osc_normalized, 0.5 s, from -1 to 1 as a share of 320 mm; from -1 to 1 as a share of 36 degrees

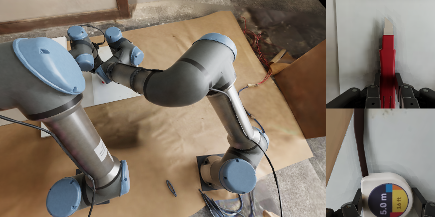R 633 140 22, 0 0 -100, -56 83 0, 67. L 643 294 26, 0 0 -100, 21 -98 0, 23. Camera 85 -14 807, 34 -7 -94, -10 -99 4

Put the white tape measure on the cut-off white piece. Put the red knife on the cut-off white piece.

[-0.002, 0.000, -0.001, -0.001, 0.000, 0.003, -1.00, -0.001, 0.000, -0.003, 0.000, 0.000, 0.000, -0.20]
